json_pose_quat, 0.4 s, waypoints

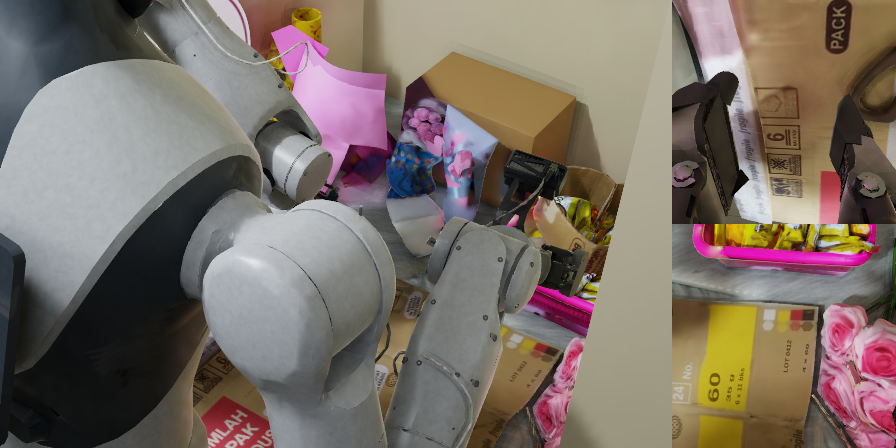R 459 -242 260, 81 12 -58, 14 -99 -1, 120. L 347 97 91, 1 13 -99, 0 -99 -13, 42. Camera -407 -591 1096, 60 46 -66, 61 -79 0
{"right": {"position": [0.459, -0.242, 0.260], "rotation": [0.034, -0.887, -0.061, -0.456], "gripper": 0.120}, "left": {"position": [0.347, 0.097, 0.091], "rotation": [0.063, -0.998, 0.000, -0.004], "gripper": 0.042}}

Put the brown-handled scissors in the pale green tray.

{"right": {"position": [0.458, -0.242, 0.260], "rotation": [0.035, -0.887, -0.060, -0.456]}, "left": {"position": [0.323, 0.052, 0.074], "rotation": [0.046, -0.999, -0.013, 0.001], "gripper": 0.034}}
